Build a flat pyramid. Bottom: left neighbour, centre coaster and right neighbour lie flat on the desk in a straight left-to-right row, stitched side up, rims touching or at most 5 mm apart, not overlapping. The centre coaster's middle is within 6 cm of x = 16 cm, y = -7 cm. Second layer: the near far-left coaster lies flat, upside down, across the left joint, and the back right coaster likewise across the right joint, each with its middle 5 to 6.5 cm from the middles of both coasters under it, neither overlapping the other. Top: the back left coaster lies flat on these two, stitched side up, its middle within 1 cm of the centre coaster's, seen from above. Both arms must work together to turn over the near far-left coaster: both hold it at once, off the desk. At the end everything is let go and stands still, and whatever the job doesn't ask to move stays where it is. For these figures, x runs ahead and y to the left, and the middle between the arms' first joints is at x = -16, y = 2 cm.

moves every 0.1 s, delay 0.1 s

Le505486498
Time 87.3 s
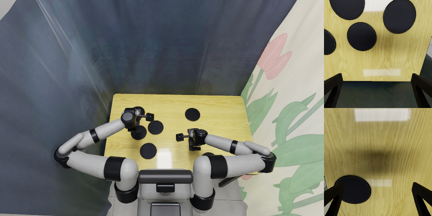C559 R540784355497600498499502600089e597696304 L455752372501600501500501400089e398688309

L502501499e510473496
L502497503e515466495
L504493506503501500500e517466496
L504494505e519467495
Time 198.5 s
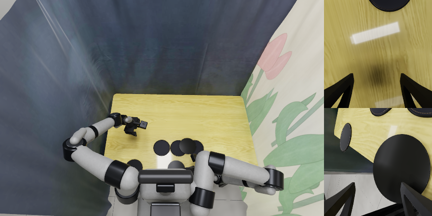C559 R520801317419552527558577525058e602701286 L452784376529595491475498403060e406685314

R508503490491528513492
R508504489490527514495
R507503490491527514492
R508504491491527513495
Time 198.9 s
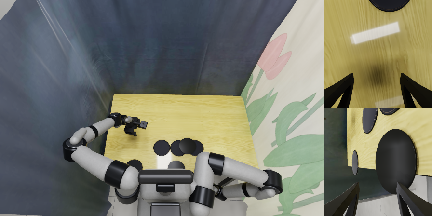C559 R523802314426541553545589493048e602706284 L452784376529595491475498403060e406685314

R503503492493521512495
R502502495495516509500
R501501498497511506500
R500500497498507504500
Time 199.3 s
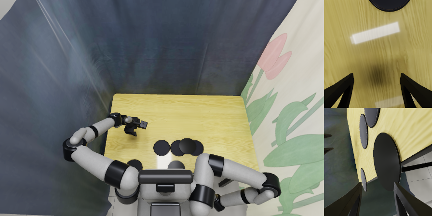C559 R525803311438538569527593474042e602710282 L452784376529595491475498403060e406685314

R500500500500503502500
hold
hold
R499500502
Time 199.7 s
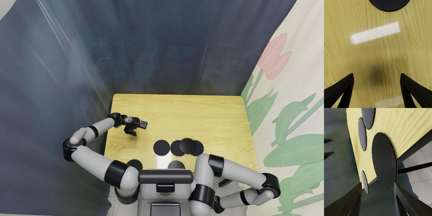C559 R526803310440537570524593471042e602711282 L452784376529595491475498403060e406685314

hold
hold
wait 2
R501509499
R501519498
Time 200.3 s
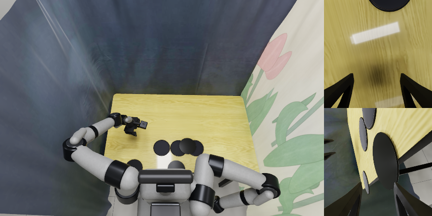C559 R525803310440537571523593472042e602712282 L452784376529595491475498403060e406685314

R498522500
R494517503
R490510508
R491507510
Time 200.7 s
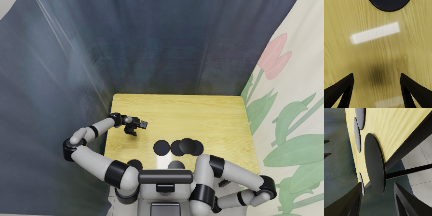C559 R524810312440536571523593472042e601719281 L452784376529595491475498403060e406685314

R490504511
R490503512
R493496507500499500487
R497489505500499499487
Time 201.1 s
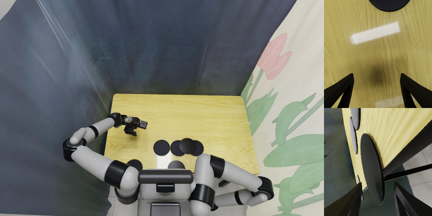C559 R521812314440537571523593471038e601722281 L452784376529595491475498403060e406685314

R499485503500499499481
R501486501500500499488
R502488502500500499479
R500487503500499499486
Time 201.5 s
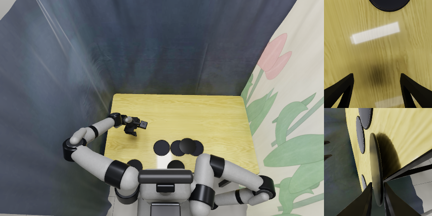C559 R519807315440536571522593471009e601719281 L452784376529595491475498403060e406685314

R501492503
R503499501
R502490505504496495500
R502479511509493492497
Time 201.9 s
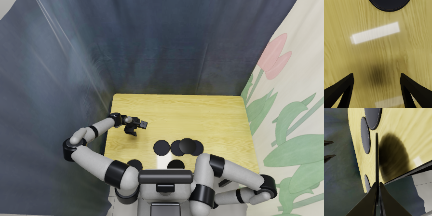C559 R519803316439536571523593472004e602716282 L452784376529595491475498403060e406685314

R503473520515490490497
R506475524518488488497
R506481521515490489497
R505485517511492491497
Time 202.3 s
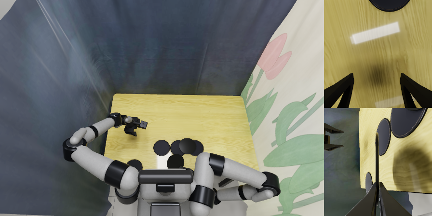C559 R519794322434531568537593494004e602710283 L452784376529595491475498403060e406685314

R503493510506496495497
R503497506503498497497
hold
hold
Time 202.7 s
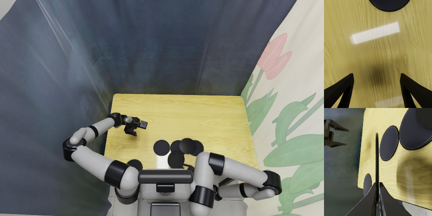C559 R520791326432529567542591503004e602707284 L452784376529595491475498403060e406685314

R502501501
hold
hold
hold
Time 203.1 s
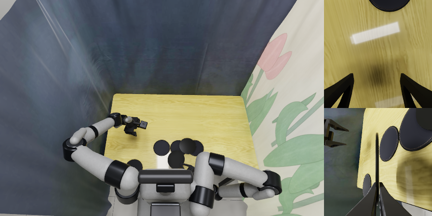C559 R520791326432529567543590504004e602707284 L452784376529595491475498403060e406685314

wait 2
R500498503503498498497
R500497506506496496497
R501494513512492493497
R501493518516489490497
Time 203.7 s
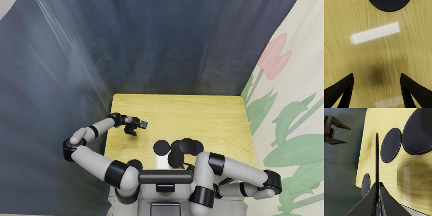C559 R520790328430528566546588512004e602706284 L452784376529595491475498403060e406685314

R502492521518487488497
R500491521518487488497
R500491521519487488497
R500491521519487489497
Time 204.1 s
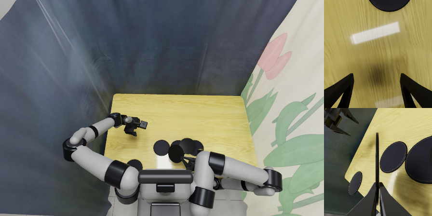C559 R521787335423525559556572541004e602704286 L452784376529595491475498403060e406685314

R500492520519487489497 L511496498499501496500
R500492520518487488497 L523492495498502493500
R499492520518487488497 L542485491496504486494
R500490522519486489497 L558481486494506481494
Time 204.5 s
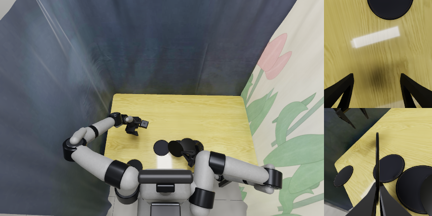C559 R521784343417525550555547568004e602703288 L458782376535593489474499403059e406685315

R500491521519486489497 L565479484493506479492
R499491520519486488497 L564479483493506479500
R498492518517488490497 L561480483493506480494
R499492517515489491497 L558481484494506481500
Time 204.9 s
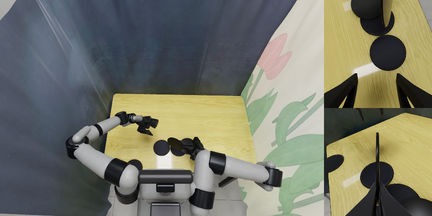C559 R522780351413528540546517587004e602702290 L483773371559578479467500406049e407689318

R499496511510492494497e497498507 L542487487495504486500
R498497507506495496497 L528492491497503491500
R496497503503497499497 L513497496498501496500
R496495503 L505498499
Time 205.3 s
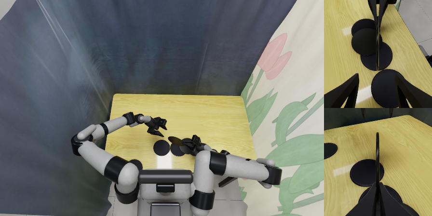C559 R523780355413532537539502592004e602701292 L498769366570566471461500408047e409693322

R497498499
R497499499
R497500499
R497499499
R497499499
R498500499
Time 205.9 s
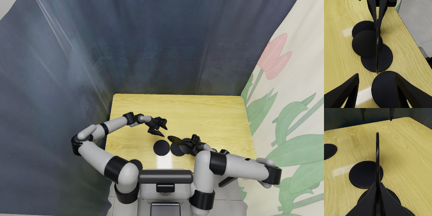C559 R523779356412531536539501592004e601701292 L498768366570565471462500408047e409694323

hold
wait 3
L507506496500500500491
L514512493500500500491
L519517491500500500487
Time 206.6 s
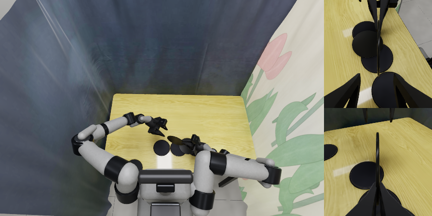C559 R522779356412531536538501592004e601701292 L500769366571564471462500407040e409694323

L518519489500501501492
L514517491500501501482
L512514493501500500487
L506509497501500501477
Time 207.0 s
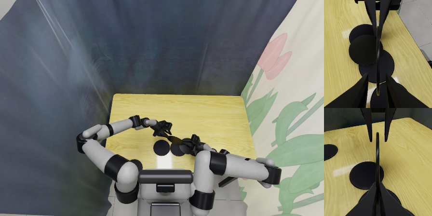C559 R522779356412531536538501592004e601701292 L507774363571564471462500408019e411698326

L501506498500500501485
L500503500
L500503500
L500502500
L500502499
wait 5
R500500500500500500527
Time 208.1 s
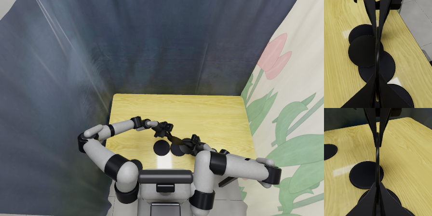C559 R523779356412531536538501592003e601701292 L508775362571564471462501408003e412699327

R500499500500500500528
R500500500500500500521
L499499502
L499499502
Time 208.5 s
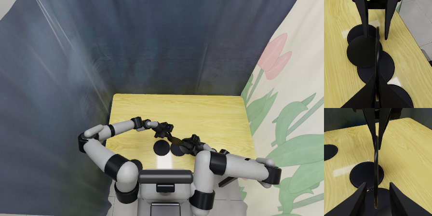C559 R522779356412531536538501592030e601701292 L508776361571564470461500408003e412700327

L499499502
L500499502
R510497496500500500507 L500499501
R520493492500500500507
R529496490504499492510
R531500489507499486507
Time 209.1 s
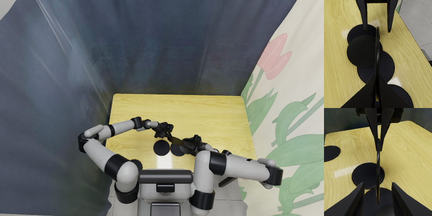C559 R526777353411530535536500593037e601698291 L508776361571564470461500408003e412700327

R529502491512498480508 L499501500497497501497
R525502492515497477505 L499502499493494502497
R522504494515497476506 L498504499486487503497
R523504495514498477500 L497506499481482504497
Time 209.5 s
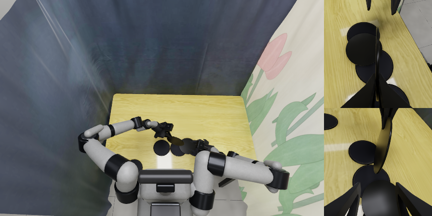C559 R535778349420548537528475593046e600689286 L507777362571564471468493406003e412700327

R517502497510499484500 L497507497478480505497
R513500498507500489500 L496509496477479505497
R507500500504500494500 L495509496476478505497
R504499501 L496508497476478505497
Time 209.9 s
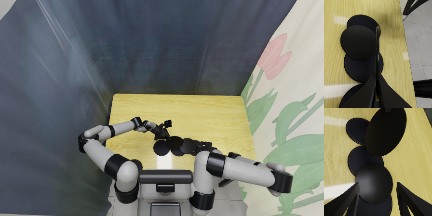C559 R541780347430558541519459589048e599684283 L506780361574561473497461408003e412701327

R503499502 L496508499476478506497
R503499502 L496508499476477506497
R503499502 L495509499476477506497
R503499502 L496509498476478505497
